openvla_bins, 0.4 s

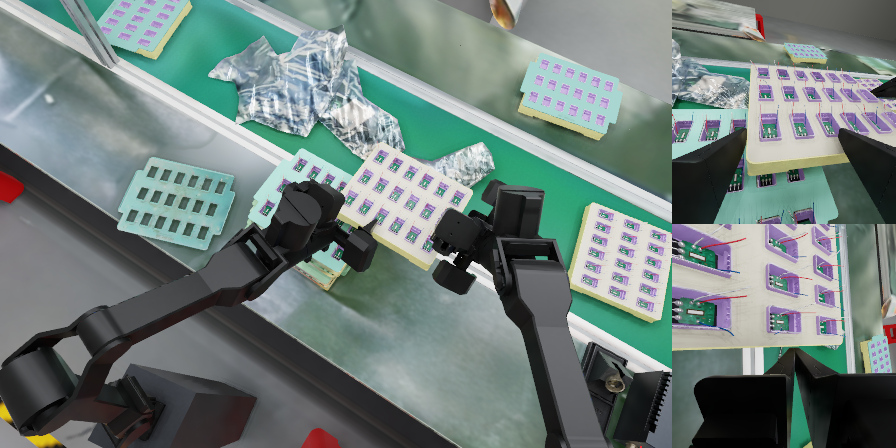R 220 4 752, -10 -28 95, 47 -86 -20, 0. L 29 -23 746, 65 -38 66, 73 55 -41, 84. Camera 855, 2 -39 -92

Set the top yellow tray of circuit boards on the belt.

146 129 128 128 130 130 0 146 128 128 128 128 129 244
